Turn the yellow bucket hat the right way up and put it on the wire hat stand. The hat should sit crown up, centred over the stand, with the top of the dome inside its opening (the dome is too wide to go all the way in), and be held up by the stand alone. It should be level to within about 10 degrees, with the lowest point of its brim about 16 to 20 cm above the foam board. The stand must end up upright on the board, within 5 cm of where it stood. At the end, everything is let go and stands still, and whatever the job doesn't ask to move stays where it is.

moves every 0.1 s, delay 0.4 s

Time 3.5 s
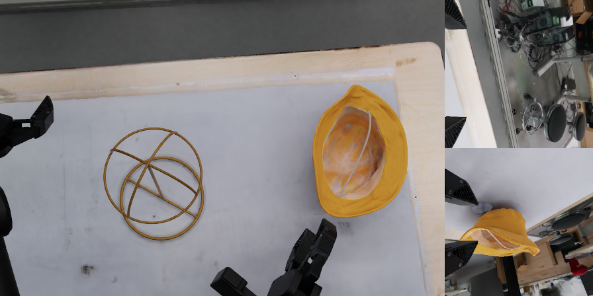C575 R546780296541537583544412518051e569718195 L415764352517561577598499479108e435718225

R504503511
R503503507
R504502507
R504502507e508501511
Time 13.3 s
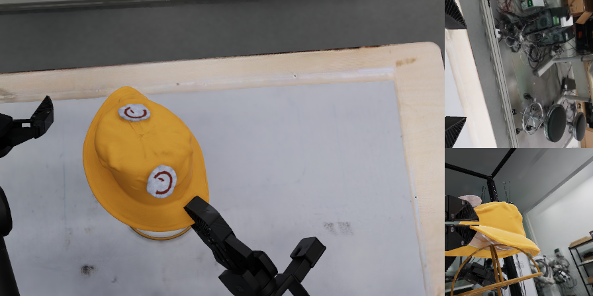C575 R488738296440463571452588506006e581717198 L415764352517561577598499479108e435718225

R500509500
R500509500
R499508500
R499505499
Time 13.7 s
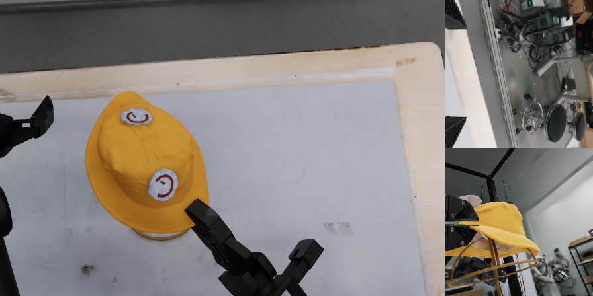C575 R488743296440463571452588505006e580717201 L415764352517561577598499479108e435718225

R499505499e503501508
R499507499e502501509
R498506499
R499503500
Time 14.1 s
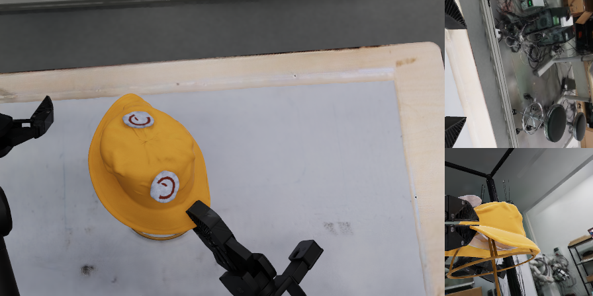C575 R489746296440464571453588505006e580718203 L415764352517561577598499479108e435718225

R499502499
R499502499
R499502499
R499502499
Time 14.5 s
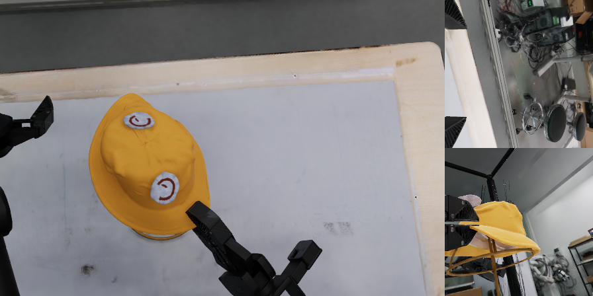C575 R488747296440463571452588506006e580718205 L415764352517561577598499479108e435718225

R499502499
R500502499
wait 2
R500501499499500500528
R500501500499500500528
R501499500500500500523
R501498501501500500509
R500498501
hold
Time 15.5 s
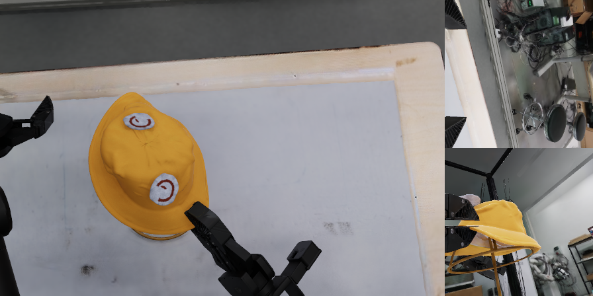C575 R488748296440464572453588504024e580718204 L415764352517561577598499479108e435718225

hold
hold
R504502496
R507504492
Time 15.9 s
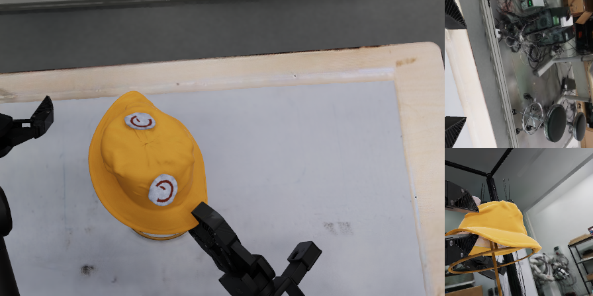C575 R488748296440464571453588505032e580718204 L415764352517561577598499479108e435718225

R512509485
R514510483
R512510485
R510506487
R509503489
R508501490
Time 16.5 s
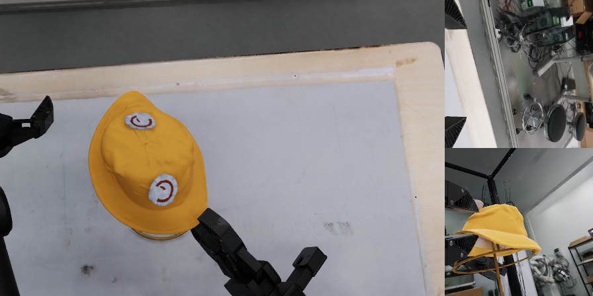C575 R492750292440463571452588506032e582717203 L415764352517561577598499479108e435718225

R506501492
R506501493
R506500494
R507500494
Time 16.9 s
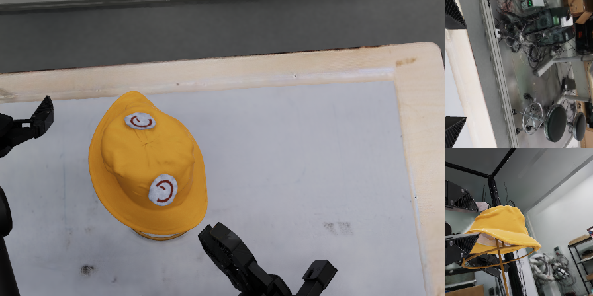C575 R495751287440463571453588505032e585716200 L415764352517561577598499479108e435718225

R506501495
R504501497
R503500499
R502500500
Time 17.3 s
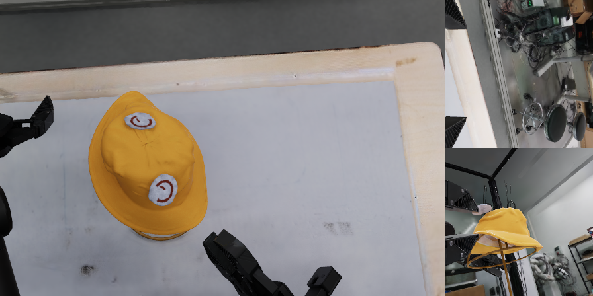C575 R497751285440463571452588505032e586715199 L415764352517561577598499479108e435718225

hold
hold
hold
hold
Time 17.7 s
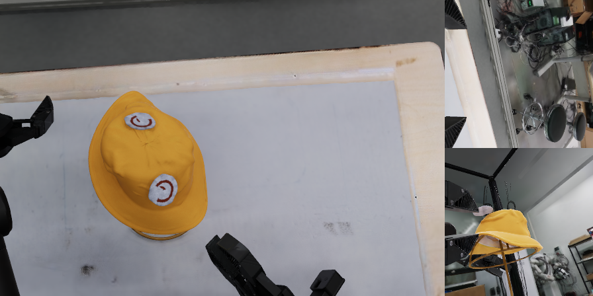C575 R498751284440463571453588505032e587715198 L415764352517561577598499479108e435718225

hold
hold
hold
hold
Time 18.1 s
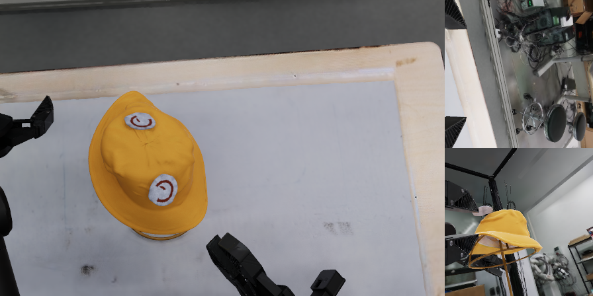C575 R498751284440464571453588505032e587715198 L415764352517561577598499479108e435718225

hold
hold
hold
hold
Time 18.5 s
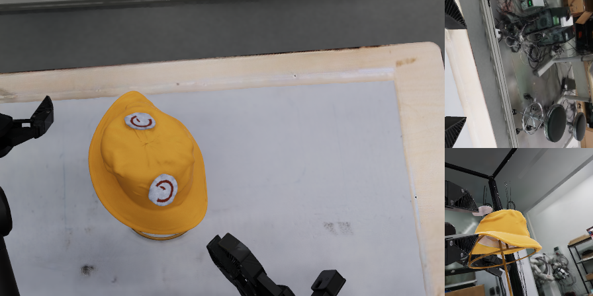C575 R498751284440464571453588505032e587715198 L415764352517561577598499479108e435718225

hold
hold
hold
hold
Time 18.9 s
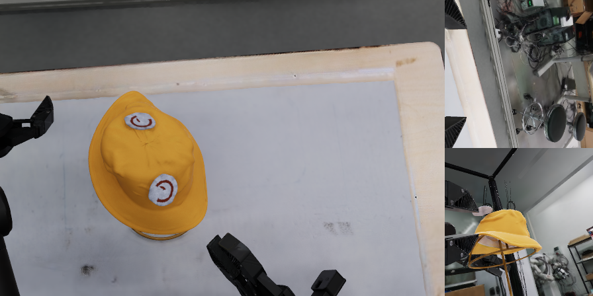C575 R498751284440464571453588505032e587715198 L415764352517561577598499479108e435718225

done
